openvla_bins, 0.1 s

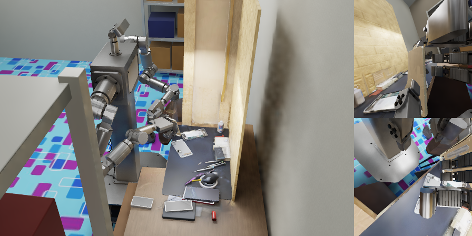R -92 100 1995, -15 70 70, -97 5 -25, 88, tips -60 -44 148, -86 -144 146, -63 -165 144, -6 -90 64. L -70 29 2082, 79 46 -41, -58 32 -75, 43, tips -58 84 128, -63 132 123, -42 160 128, -11 105 33. Camera 1291, 0 -83 -56

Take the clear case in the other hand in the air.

128 128 128 128 128 128 185 128 128 128 128 128 128 128 128 128 128 128 128 130 129 126 128 128 128 89 128 128 128 128 128 128 128 128 128 128 128 128
